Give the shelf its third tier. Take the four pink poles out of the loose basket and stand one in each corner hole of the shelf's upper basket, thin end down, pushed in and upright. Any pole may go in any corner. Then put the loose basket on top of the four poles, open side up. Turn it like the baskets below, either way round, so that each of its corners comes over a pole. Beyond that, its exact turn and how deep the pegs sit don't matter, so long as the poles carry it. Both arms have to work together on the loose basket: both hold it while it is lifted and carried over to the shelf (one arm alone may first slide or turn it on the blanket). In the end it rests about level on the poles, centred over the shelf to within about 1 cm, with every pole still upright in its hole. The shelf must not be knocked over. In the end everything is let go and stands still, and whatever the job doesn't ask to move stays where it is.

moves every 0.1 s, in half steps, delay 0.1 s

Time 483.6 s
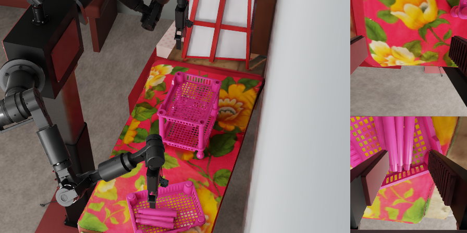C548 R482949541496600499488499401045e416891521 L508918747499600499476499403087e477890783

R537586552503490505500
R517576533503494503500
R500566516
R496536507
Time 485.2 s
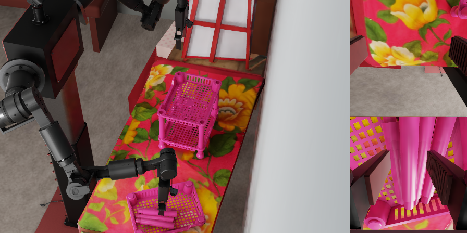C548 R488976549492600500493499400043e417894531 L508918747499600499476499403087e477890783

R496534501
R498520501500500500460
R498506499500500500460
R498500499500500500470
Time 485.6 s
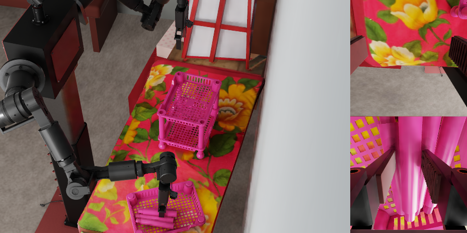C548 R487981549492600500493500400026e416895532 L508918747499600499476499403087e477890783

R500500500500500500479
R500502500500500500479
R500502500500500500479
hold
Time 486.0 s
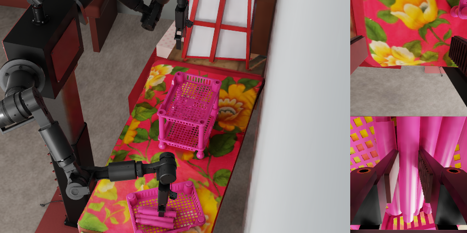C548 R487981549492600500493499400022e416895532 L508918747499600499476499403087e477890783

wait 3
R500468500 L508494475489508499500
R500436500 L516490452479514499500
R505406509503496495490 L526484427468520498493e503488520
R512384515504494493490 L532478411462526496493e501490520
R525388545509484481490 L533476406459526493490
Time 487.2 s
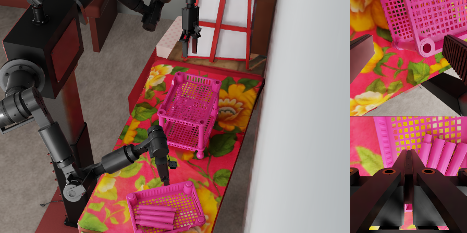C548 R494946565512599512514510401000e417893528 L519910714500588452445460427074e476892783

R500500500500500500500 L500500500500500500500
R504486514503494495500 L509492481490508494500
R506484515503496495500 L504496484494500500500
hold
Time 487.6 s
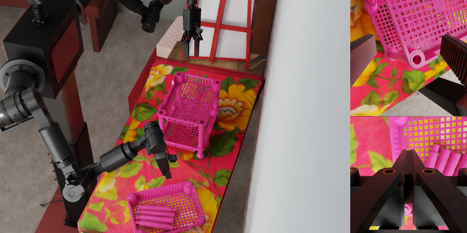C548 R495944568515598514517511402000e417893528 L520909711500585448442457430072e475893782

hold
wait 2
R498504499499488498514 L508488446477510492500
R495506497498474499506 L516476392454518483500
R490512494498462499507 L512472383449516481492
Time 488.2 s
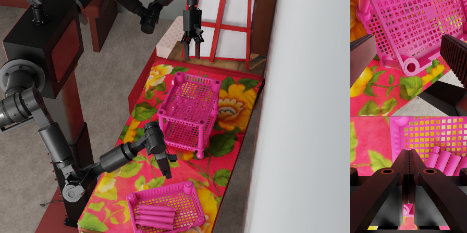C548 R495944568515598515523511403003e417893527 L521907703501579439436453439072e473895780

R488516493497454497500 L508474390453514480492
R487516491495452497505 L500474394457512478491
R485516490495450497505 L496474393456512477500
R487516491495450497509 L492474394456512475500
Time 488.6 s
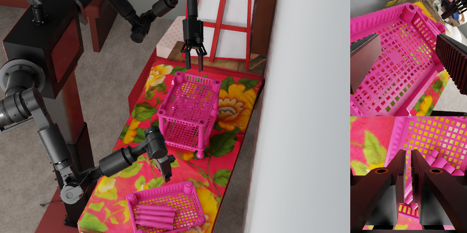C548 R493947567512598516556507417007e416891522 L523901680504554416421450464062e461905771

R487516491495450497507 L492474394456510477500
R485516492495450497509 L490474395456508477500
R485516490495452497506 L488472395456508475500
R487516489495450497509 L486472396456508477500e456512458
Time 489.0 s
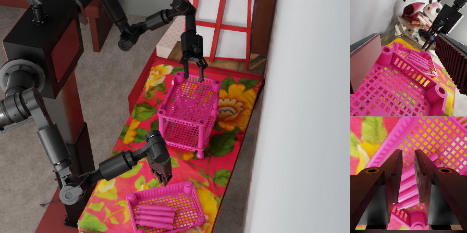C548 R489950565507598517583503444015e415888517 L522895658504524403409461486062e449911759

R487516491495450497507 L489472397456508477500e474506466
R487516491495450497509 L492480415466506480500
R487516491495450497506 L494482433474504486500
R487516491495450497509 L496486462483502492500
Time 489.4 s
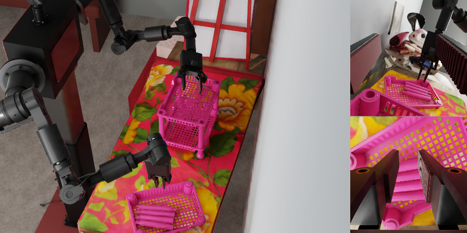C548 R487954563504599515598500480024e416885513 L519892640501496400403476500062e443913752

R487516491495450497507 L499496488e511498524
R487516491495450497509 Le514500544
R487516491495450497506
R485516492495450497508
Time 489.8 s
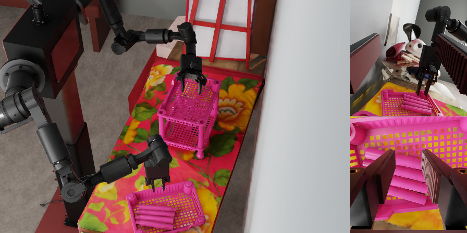C548 R484957562500599513598497519032e416882510 L518889636500490401403477503062e444912752

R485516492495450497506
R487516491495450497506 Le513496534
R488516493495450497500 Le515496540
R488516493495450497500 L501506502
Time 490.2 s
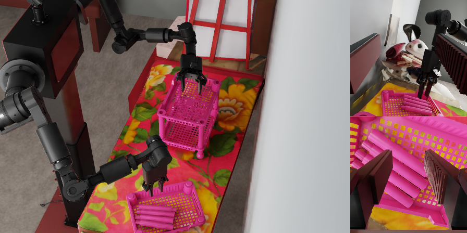C548 R481961560498600509583496555038e416880508 L519888636500490401403478503062e445912754

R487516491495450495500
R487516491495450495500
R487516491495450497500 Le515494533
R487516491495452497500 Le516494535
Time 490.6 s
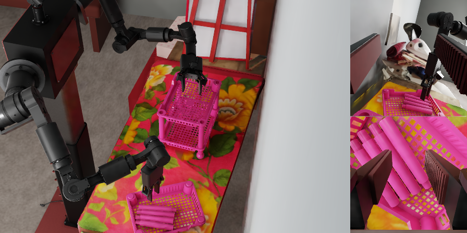C548 R478964558498600505556497583039e416878506 L519888636500490401403478503062e446912757

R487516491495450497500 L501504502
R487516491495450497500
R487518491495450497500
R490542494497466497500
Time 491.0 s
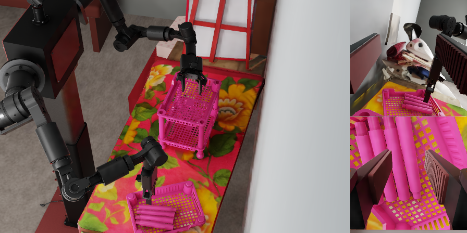C548 R476968557499600501521499598039e415876505 L519889636500490401403478503062e447911760

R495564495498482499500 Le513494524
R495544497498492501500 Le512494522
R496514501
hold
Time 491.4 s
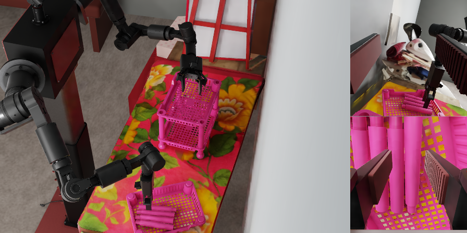C548 R474976556500600499508501600039e414878505 L519889636500490401403478503062e448911762

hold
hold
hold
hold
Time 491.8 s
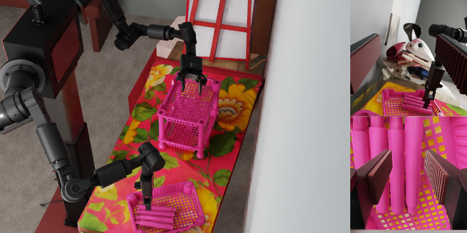C548 R474977556500600499508501600039e414878505 L519889636500490401403478503062e449911763

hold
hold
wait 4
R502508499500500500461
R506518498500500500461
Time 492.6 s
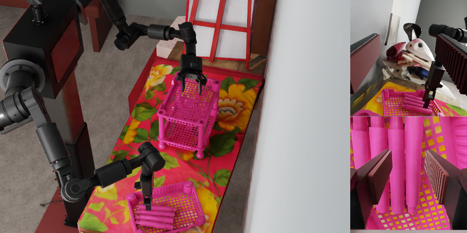C548 R474977556500600499508501600034e414878505 L519889636500490401403478503062e449911763

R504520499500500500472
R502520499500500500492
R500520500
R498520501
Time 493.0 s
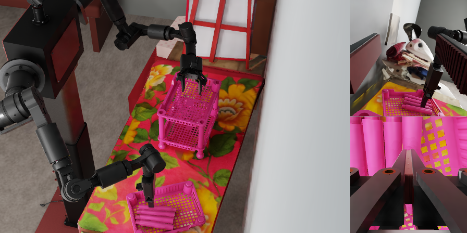C548 R476980556501600500508500600000e414880506 L519889636500490401403478503062e449911763

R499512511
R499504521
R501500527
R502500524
